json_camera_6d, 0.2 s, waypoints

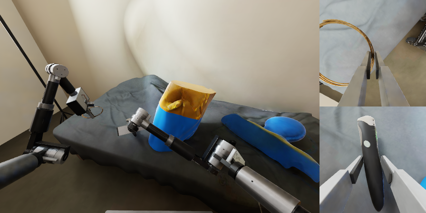R -179 147 715, -24 22 95, 94 -18 28, 31. L -414 59 666, 18 75 64, 38 54 -75, 6. Base. Camera 588, 1 -81 -58
{"right": {"position": [-0.179, 0.147, 0.715], "rotation": [-0.234, -0.958, 0.164, 0.943, -0.182, 0.279], "gripper": 0.031}, "left": {"position": [-0.414, 0.059, 0.666], "rotation": [0.906, -0.380, 0.184, 0.380, 0.543, -0.749], "gripper": 0.006}, "base": [0.000, 0.000, 0.000]}

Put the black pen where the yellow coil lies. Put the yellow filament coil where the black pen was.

{"right": {"position": [-0.180, 0.155, 0.720], "rotation": [-0.236, -0.958, 0.164, 0.942, -0.185, 0.279], "gripper": 0.000}, "left": {"position": [-0.414, 0.058, 0.666], "rotation": [0.906, -0.381, 0.185, 0.381, 0.543, -0.748], "gripper": 0.000}, "base": [0.000, 0.000, 0.000]}
